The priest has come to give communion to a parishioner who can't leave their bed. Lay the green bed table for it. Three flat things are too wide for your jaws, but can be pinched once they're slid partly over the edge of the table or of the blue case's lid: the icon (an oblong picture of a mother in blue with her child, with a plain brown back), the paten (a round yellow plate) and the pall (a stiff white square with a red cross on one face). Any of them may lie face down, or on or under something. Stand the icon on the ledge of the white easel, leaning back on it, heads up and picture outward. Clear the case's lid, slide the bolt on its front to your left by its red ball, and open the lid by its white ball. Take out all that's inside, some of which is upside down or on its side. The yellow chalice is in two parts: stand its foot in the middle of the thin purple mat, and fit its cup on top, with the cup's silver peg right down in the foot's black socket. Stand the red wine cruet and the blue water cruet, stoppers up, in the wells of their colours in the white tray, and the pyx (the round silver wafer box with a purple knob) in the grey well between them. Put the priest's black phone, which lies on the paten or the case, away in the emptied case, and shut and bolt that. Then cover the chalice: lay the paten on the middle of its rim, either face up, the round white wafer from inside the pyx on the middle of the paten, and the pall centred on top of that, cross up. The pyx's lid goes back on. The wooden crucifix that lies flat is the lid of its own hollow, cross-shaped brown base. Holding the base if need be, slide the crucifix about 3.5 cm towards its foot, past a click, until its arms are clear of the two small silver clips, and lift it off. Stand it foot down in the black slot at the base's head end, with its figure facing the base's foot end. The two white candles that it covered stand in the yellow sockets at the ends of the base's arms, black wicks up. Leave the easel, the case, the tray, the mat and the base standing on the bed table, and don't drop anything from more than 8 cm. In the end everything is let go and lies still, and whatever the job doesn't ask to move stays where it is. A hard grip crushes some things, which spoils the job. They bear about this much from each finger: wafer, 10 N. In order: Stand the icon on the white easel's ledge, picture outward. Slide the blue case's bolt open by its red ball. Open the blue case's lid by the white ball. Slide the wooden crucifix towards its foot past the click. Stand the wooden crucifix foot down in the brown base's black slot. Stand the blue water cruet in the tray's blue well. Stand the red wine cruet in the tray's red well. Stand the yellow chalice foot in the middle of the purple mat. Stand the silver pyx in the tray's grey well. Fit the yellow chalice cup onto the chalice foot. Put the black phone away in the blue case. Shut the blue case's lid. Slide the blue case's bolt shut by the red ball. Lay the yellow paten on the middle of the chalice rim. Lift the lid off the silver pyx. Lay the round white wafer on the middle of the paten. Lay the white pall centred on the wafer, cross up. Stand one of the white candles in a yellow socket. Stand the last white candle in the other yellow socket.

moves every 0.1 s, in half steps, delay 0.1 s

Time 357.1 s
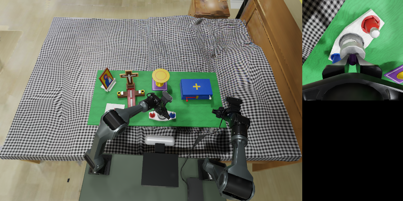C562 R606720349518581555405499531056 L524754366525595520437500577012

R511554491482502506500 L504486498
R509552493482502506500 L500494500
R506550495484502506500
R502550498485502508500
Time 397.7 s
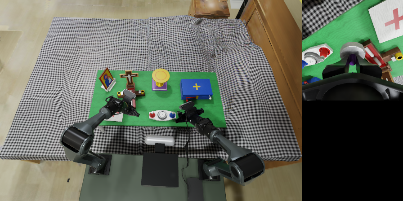C562 R550737360475572565407502463056 L476742362519593532415500552012

R420520528507482505500
R420524528507484505500
R422524528509484507500
R428522525509486507500
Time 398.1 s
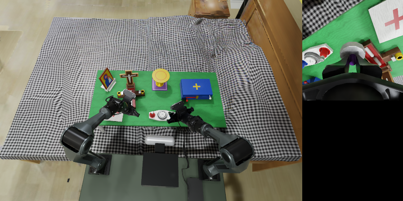C562 R538745362468573561412501453056 L476742362519593532415500552012

R448506521509490507500
R458502518509492507500
R464500518509494507500
R463500516509494507500
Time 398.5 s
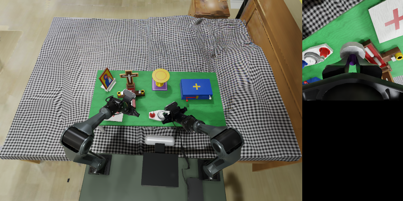C562 R531751364465573558414500449056 L476742362519593532415500552012

R467496515509496505500
R471490515509496507500
R477486516509498507500
R479484516509498507500
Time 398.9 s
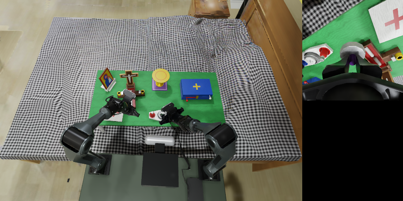C562 R527756365464574557415500447056 L476742362520593532415500552012

R477484514509496507500
R477482514509496507500
R477480512509498507500
R481476512509498507500
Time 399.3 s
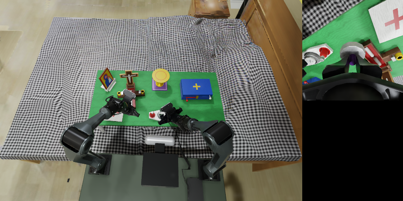C562 R525758365463574556416499445056 L476742362519593532415500552012

R485472512511498507500
R489470513511500507500
R489468513511500507500
R491468511509500507500
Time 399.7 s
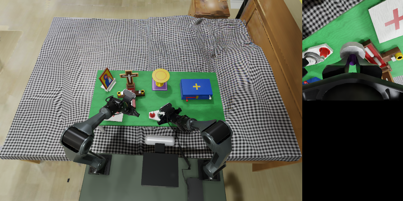C562 R524759365463574556416499445056 L476742362519593532415500552012

R491468511509500507500
R491470511509500505500
R493476509507500505500
R496486504
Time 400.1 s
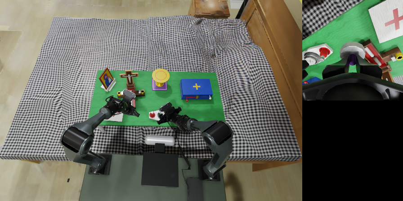C562 R523756366461572557416499445056 L476742362519593532415500552012

R498494502
hold
hold
hold
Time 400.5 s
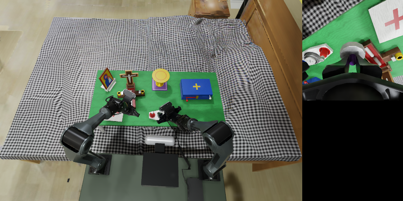C562 R523755367461571558416499445056 L476742362520593532415500552012

R502510500
R502520500
R504520498
R506528495
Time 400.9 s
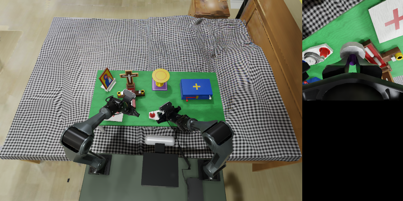C562 R522755368460570559416498445056 L476742362520593532415500552012

R507532493
R507534493
R507528493
R507522493
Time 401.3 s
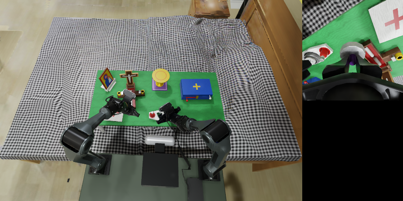C562 R522758368459570559417498445056 L476742362519593532415500552012

R507516493
R507520493
R507524493
R509528493
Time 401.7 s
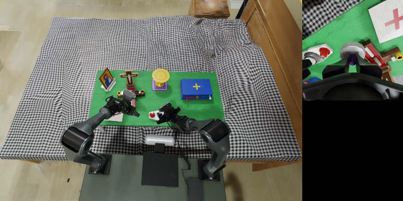C562 R522758368459569559417498445056 L476742362519593532415500552012

R509528493
R507522493
R507518493
R507516493
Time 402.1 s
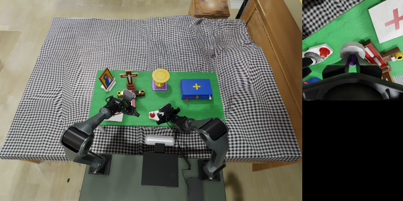C562 R522760368459570559417498445056 L476742362519593532415500552012

R507514493
R507514493
R507514493
R507512493
R506508495
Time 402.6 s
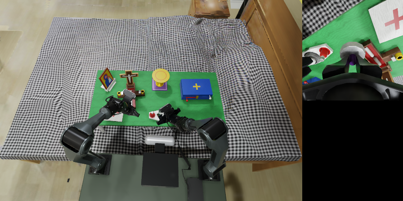C562 R523761367460570559416498445056 L476742362519593532415500552012

R502504498
hold
hold
R500500500500500498495
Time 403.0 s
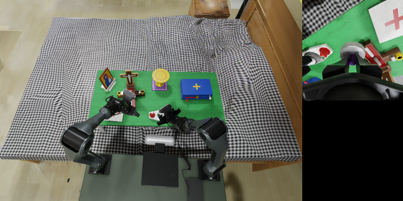C562 R523762367460571558416498445056 L476742362519593532415500552012

R500500500500498498495
R500500500500498498495
R498500500500500500495
R500500500500500500495
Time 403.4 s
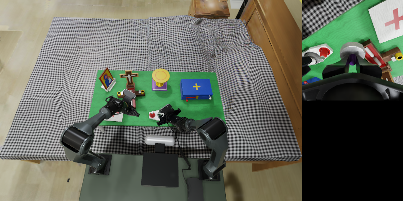C562 R523762367461571559416499445050 L476742362519593532415500552012

R500500500500500500495
R498500500500500500495
R500500500500500500495
R500500500500500500495
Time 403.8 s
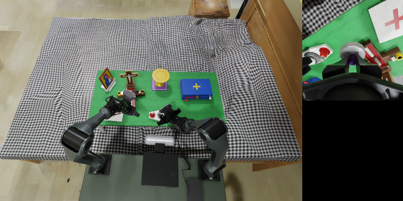C562 R523762367461571559416499445042 L476742362519593532415500552012

R500500500500500500495
hold
hold
hold
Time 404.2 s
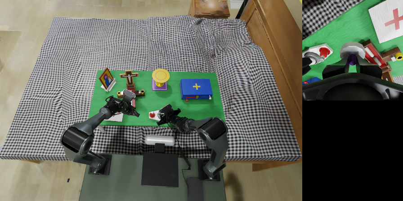C562 R523762367461571559416499445038 L476742362519593532415500552012

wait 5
R498480500
R500462500
R499436512502500502500
R497416526506502503500
R499402554511508505500
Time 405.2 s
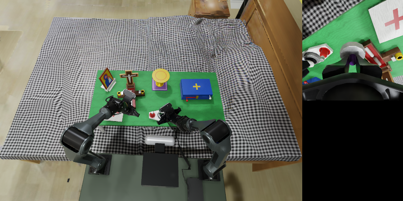C562 R523757367461571558417499445038 L476742362519593532415500552012

R501394576511512507500
R505396596511514505500
R506398604509516505500
R507408612506516501500
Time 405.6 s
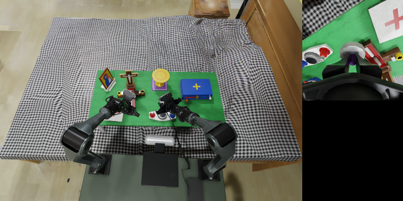C562 R522741379462567564414500449038 L476742362519593532415500552012

R505420616504514502500
R506438606500512500500
R507448594500510500500
R508452586500510500500
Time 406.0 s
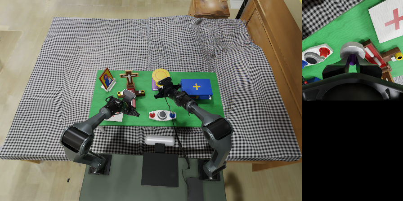C562 R521730398466566568410500455038 L476742362519593532415500552012

R508454586500510502500
R509454588500508502500
R510456577502508502500
R507460574502506502500
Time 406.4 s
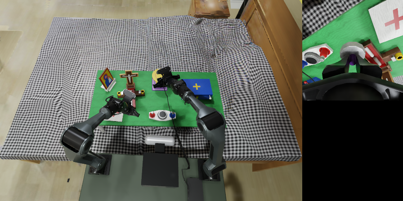C562 R521728412470567567409500459038 L476742362519593532415500552012

R507464568502506502500
R508464562502506502500
R510462541504504502500
R509466533
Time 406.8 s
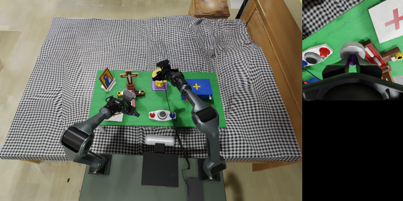C562 R520729423472569567408499462038 L476742362519593532415500552012

R509466529504502504500
R509466529504502504500
R511464525504504504500
R510460521506504501500
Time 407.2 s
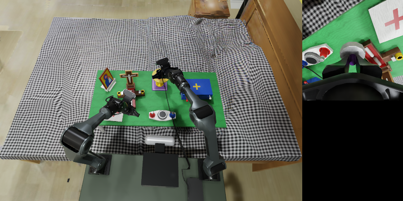C562 R520731427472570565407499462038 L476742362519593532415500552012

R508458519506502503500
R508456519506502503500
R510454521506502503500
R512452517506502503500
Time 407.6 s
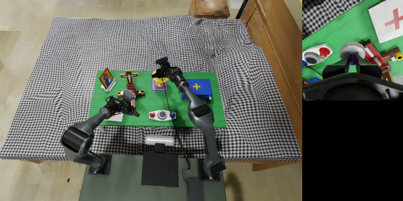C562 R520733430473571565407499462038 L476742362519593532415500552012

R511450511508502503500
R509446505508502503500
R509444505508502503500
R509444505508502503500
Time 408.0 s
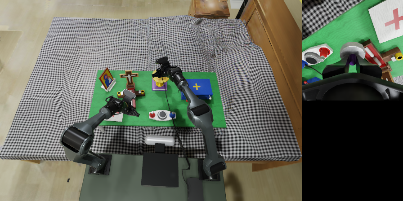C562 R520734431473572564407499463038 L476742362519593532415500552012

R508442503508502503500
R506448503508502503500
R504458504508502503500
R502474502
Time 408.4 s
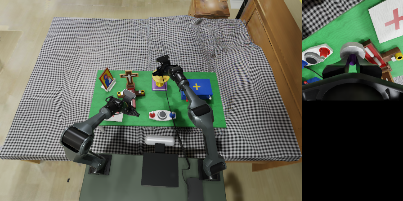C562 R521730431473570566407499463038 L476742362519593532415500552012

R502490502
hold
R502506502
R500506502
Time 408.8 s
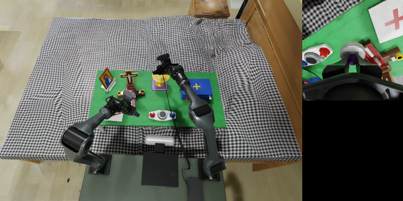C562 R521727432473569567407499463038 L476742362519593532415500552012

R500506500
hold
hold
hold
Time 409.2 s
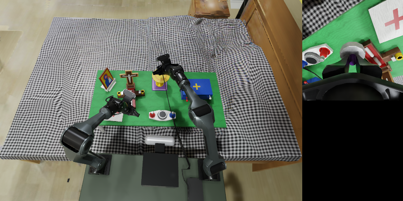C562 R521728432473569567407499464038 L476742362519593532415500552012

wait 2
R500506500
R500514500
R500518500498498498500
R500522500
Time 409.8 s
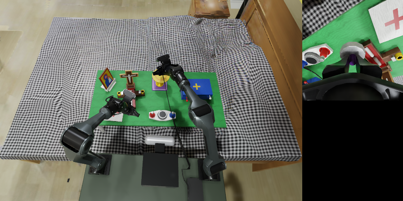C562 R521729432473569567407499464038 L476742362519593532415500552012

R500524500
R500530500
R500534500
R500534500
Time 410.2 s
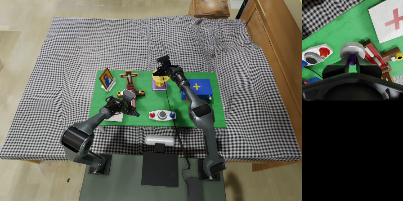C562 R522731432473569567407499464038 L476742362519593532415500552012

R500536500496500498500
R500534500
R500534500
R498534498
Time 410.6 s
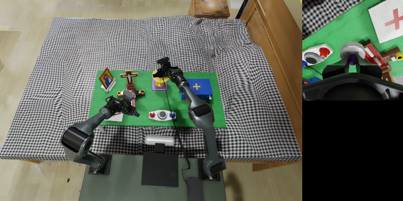C562 R522735432473570567407499464038 L476742362519593532415500552012

R498528498
R498528498
R498528500
R498526500
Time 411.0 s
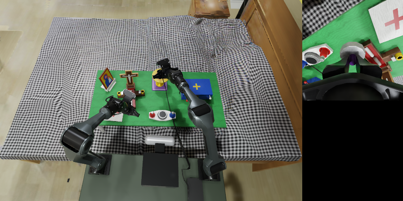C562 R522737431473570567407499464038 L476742362519593532415500552012

R498528498496498498500
R498528498
R498526498
R498522498
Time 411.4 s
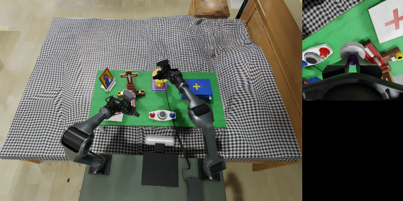C562 R522740432474570566407499464038 L476742362519593532415500552012

R498516498
R498514498
R498512498
R498512498
R498512498
